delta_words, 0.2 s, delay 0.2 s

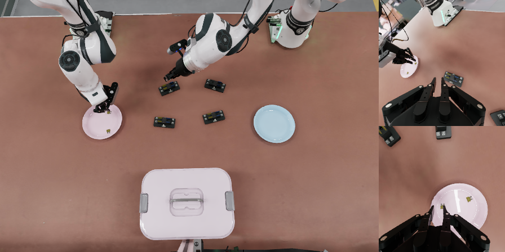R -401 986 463, 2 100 0, -20 1 -98, 28. L -113 888 553, -60 79 12, 62 37 69, 18. Camera 1034, -2 94 35, 100 2 0

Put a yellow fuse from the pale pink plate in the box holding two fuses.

R left 5 down 10 near 14 tipnear 1 ccw 2 tipleft 1 open 1 L right 0 tipaway 0 close 1
